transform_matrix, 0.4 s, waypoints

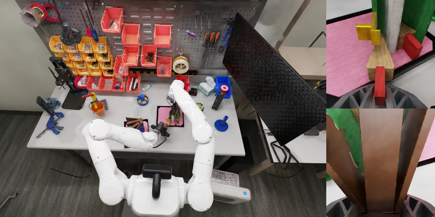R 632 -98 129, 29 -8 -95, 29 96 0, 32. L 474 -16 35, 69 -36 -63, -46 -89 0, 10. Camera -113 -34 1198, 54 3 -84, 7 -100 1
right matrix: -0.912 0.289 0.290 0.632 0.277 0.957 -0.083 -0.098 -0.302 0.004 -0.953 0.129; gripper: 0.032
left matrix: 0.559 -0.464 0.687 0.474 -0.291 -0.886 -0.361 -0.016 0.776 0.002 -0.631 0.035; gripper: 0.010

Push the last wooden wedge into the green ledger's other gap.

right matrix: -0.912 0.290 0.290 0.632 0.277 0.957 -0.084 -0.098 -0.302 0.004 -0.953 0.129; gripper: 0.000
left matrix: 0.545 -0.491 0.680 0.488 -0.308 -0.871 -0.382 -0.018 0.780 -0.001 -0.626 0.034; gripper: 0.000
